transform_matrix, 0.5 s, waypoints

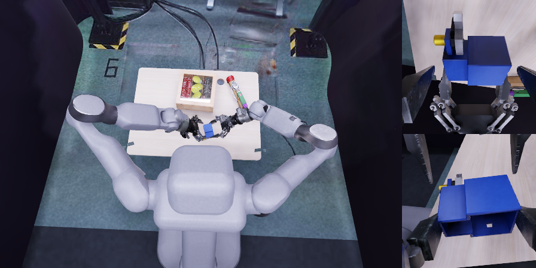R 378 -36 120, -24 81 -54, 96 26 -3, 74. L 371 -6 147, 12 -52 -84, 97 26 -2, 88. Camera -40 0 1374, 30 1 -95, 4 -100 0
right matrix: -0.120 0.965 -0.235 0.378 0.528 0.263 0.808 -0.036 0.841 -0.027 -0.541 0.120; gripper: 0.074
left matrix: -0.230 0.966 0.118 0.371 0.813 0.258 -0.522 -0.006 -0.534 -0.024 -0.845 0.147; gripper: 0.088

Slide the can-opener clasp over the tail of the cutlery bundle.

right matrix: -0.118 0.966 -0.231 0.379 0.530 0.258 0.808 -0.037 0.840 -0.027 -0.542 0.119; gripper: 0.034
left matrix: -0.230 0.966 0.120 0.374 0.813 0.259 -0.521 -0.019 -0.534 -0.023 -0.845 0.127
